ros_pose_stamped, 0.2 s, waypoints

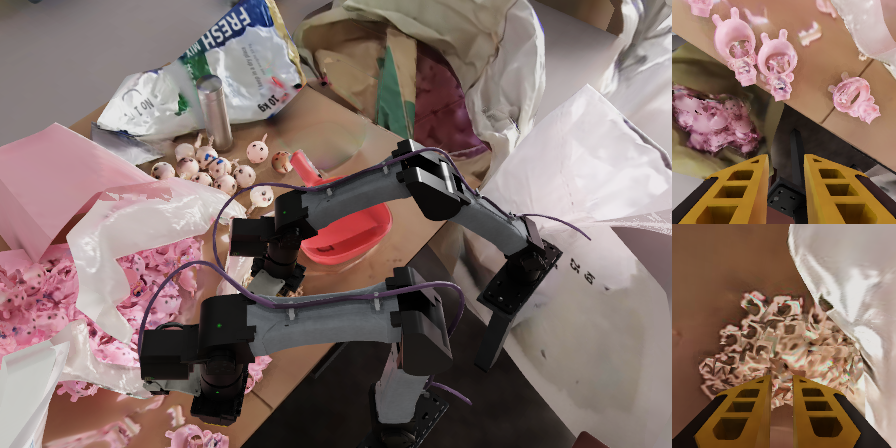R 360 143 26, 14 15 -98, 95 25 18, 11. L 205 407 197, 13 9 -99, 55 -84 -1, 21. Camera -165 580 1137, 39 -46 -80, -77 -64 0
right_pose: {position: {x: 0.3603, y: 0.1435, z: 0.0260}, orientation: {x: 0.604, y: 0.790, z: 0.103, w: 0.013}}
right_gripper: {position: 0.0110}
left_pose: {position: {x: 0.2047, y: 0.4068, z: 0.1970}, orientation: {x: -0.955, y: -0.285, z: -0.073, w: 0.025}}
left_gripper: {position: 0.0206}

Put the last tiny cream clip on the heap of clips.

right_pose: {position: {x: 0.3614, y: 0.1433, z: 0.0307}, orientation: {x: 0.608, y: 0.787, z: 0.105, w: 0.011}}
right_gripper: {position: 0.0000}
left_pose: {position: {x: 0.2047, y: 0.4068, z: 0.1971}, orientation: {x: -0.956, y: -0.284, z: -0.071, w: 0.024}}
left_gripper: {position: 0.0218}
